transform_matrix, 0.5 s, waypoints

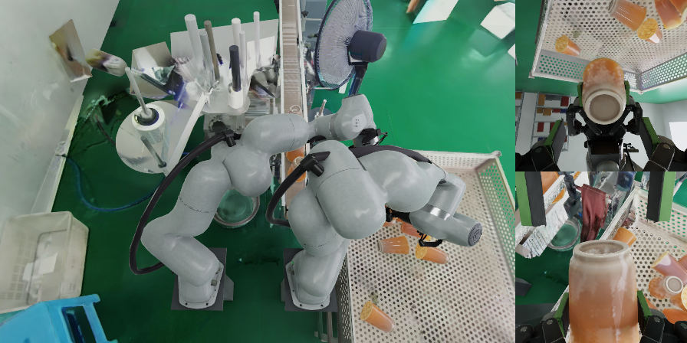R 218 -498 168, 56 32 -77, 49 -87 0, 73. L 268 -467 233, -67 -37 -64, 49 -87 -1, 87. Camera -162 -27 1178, 45 1 -89, 1 -100 -1
right matrix: 0.667 0.491 0.560 0.218 0.375 -0.871 0.317 -0.498 0.644 -0.002 -0.765 0.168; gripper: 0.073
left matrix: 0.557 0.492 -0.670 0.268 0.320 -0.871 -0.374 -0.467 -0.767 -0.006 -0.642 0.233; gripper: 0.087

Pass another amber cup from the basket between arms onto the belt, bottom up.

right gripper: 0.040
left matrix: 0.528 0.496 -0.689 0.246 0.304 -0.868 -0.393 -0.480 -0.793 -0.002 -0.609 0.202; gripper: 0.088
